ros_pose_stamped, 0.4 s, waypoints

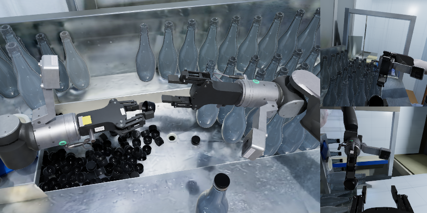R 449 -55 377, 8 98 19, -2 -19 98, 48. L 453 1 319, 16 -99 -5, -97 -17 17, 28. Camera 107 26 746, 63 -11 -77, -16 -99 0
right_pose: {position: {x: 0.4490, y: -0.0551, z: 0.3769}, orientation: {x: 0.026, y: 0.635, z: 0.771, w: 0.034}}
right_gripper: {position: 0.0483}
left_pose: {position: {x: 0.4526, y: 0.0006, z: 0.3189}, orientation: {x: 0.591, y: -0.422, z: 0.484, w: 0.488}}
left_gripper: {position: 0.0282}

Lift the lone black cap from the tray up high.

right_pose: {position: {x: 0.4491, y: -0.0554, z: 0.3767}, orientation: {x: 0.027, y: 0.635, z: 0.771, w: 0.033}}
left_pose: {position: {x: 0.4581, y: 0.0010, z: 0.3813}, orientation: {x: 0.441, y: -0.468, z: 0.520, w: 0.562}}
left_gripper: {position: 0.0000}
